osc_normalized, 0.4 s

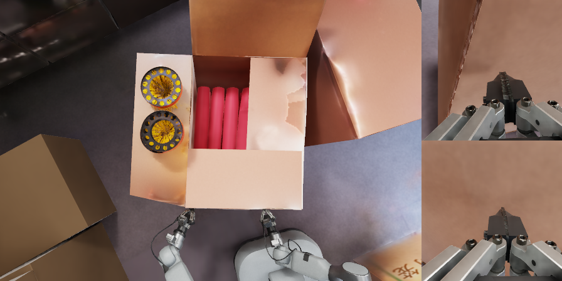R 406 34 397, 93 1 -37, 13 -94 31, 0. L 512 405 490, 66 -59 -46, -45 -81 38, 0. Camera 723 268 1794, 8 -2 -100, -24 -97 0

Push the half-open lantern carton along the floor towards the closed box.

[0.073, -0.078, 0.012, 0.001, -0.001, -0.001, 1.00, 0.075, -0.013, 0.059, 0.008, -0.018, 0.040, 1.00]
